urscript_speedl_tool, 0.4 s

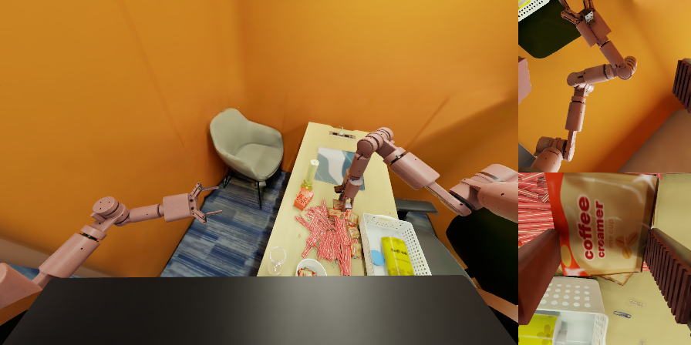R 379 651 414, 12 99 -2, 15 1 99, 51. L -143 510 347, 97 0 22, -19 -57 80, 81. Base. Camera 795, 0 73 69, 100 0 0

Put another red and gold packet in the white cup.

speedl(in_tool([0.104, -0.232, -0.022, 0.01, -0.03, 0.08]), a=5) # right
rq_move(109) # right
speedl(in_tool([0.000, 0.000, 0.000, 0.00, 0.00, 0.00]), a=5) # left
rq_move(0) # left
set_base([0.000, 0.000, 0.002])
